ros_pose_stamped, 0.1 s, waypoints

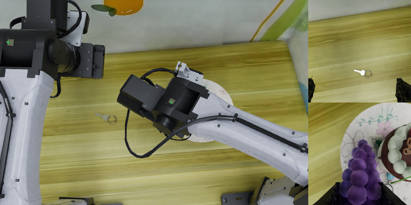R 237 -24 164, 44 -19 -88, -46 -89 -4, 41. L 323 189 258, 42 -9 -90, -17 -98 1, 87. Camera -10 52 834, 36 -3 -93, -8 -100 0
right_pose: {position: {x: 0.2375, y: -0.0241, z: 0.1638}, orientation: {x: 0.941, y: -0.234, z: 0.242, w: 0.041}}
right_gripper: {position: 0.0409}
left_pose: {position: {x: 0.3235, y: 0.1885, z: 0.2585}, orientation: {x: 0.972, y: -0.083, z: 0.218, w: 0.025}}
left_gripper: {position: 0.0867}

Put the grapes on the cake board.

right_pose: {position: {x: 0.2393, y: -0.0279, z: 0.1549}, orientation: {x: 0.938, y: -0.235, z: 0.249, w: 0.059}}
right_gripper: {position: 0.0264}
left_pose: {position: {x: 0.3229, y: 0.1886, z: 0.2577}, orientation: {x: 0.972, y: -0.086, z: 0.218, w: 0.025}}
left_gripper: {position: 0.0880}
